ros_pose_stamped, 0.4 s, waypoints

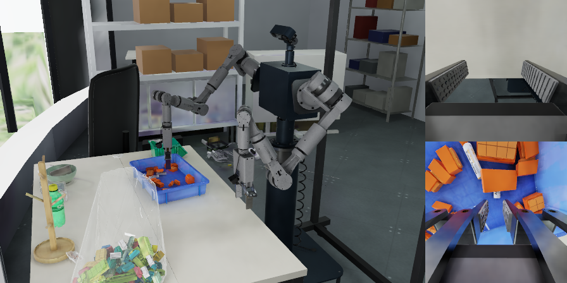R 509 -106 55, 1 0 -100, -24 -97 0, 24. L 364 439 104, -3 0 -100, 1 -100 0, 81. Camera 935 1678 837, -32 -88 -34, -94 34 0
right_pose: {position: {x: 0.5085, y: -0.1060, z: 0.0552}, orientation: {x: 0.992, y: -0.123, z: 0.005, w: 0.001}}
right_gripper: {position: 0.0244}
left_pose: {position: {x: 0.3638, y: 0.4386, z: 0.1040}, orientation: {x: 1.000, y: 0.003, z: -0.015, w: 0.001}}
left_gripper: {position: 0.0806}

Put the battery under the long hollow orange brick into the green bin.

right_pose: {position: {x: 0.5200, y: -0.1135, z: 0.0197}, orientation: {x: 0.993, y: -0.116, z: 0.002, w: 0.003}}
right_gripper: {position: 0.0264}
